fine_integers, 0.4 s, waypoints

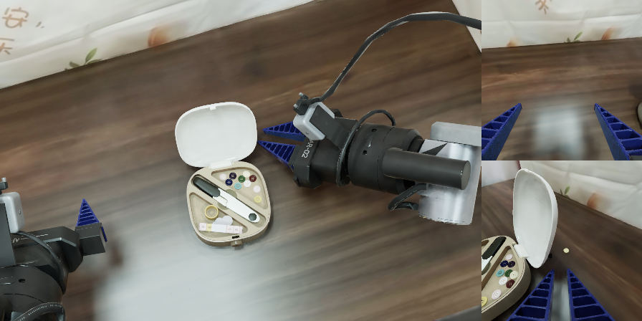R 478 -109 42, 60 67 -43, 74 -67 -1, 20. L 439 218 115, 81 -13 -57, -14 -99 2, 103. Camera 153 38 881, 34 -11 -94, -31 -95 0
47754,-10853,4171,-21409,-9424,-13455,1999,43944,21798,11470,27027,-1820,14176,10340

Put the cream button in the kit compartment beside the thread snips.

50127,-9899,2818,-20840,-9577,-13789,2098,43944,21798,11470,27027,-1820,14176,10340
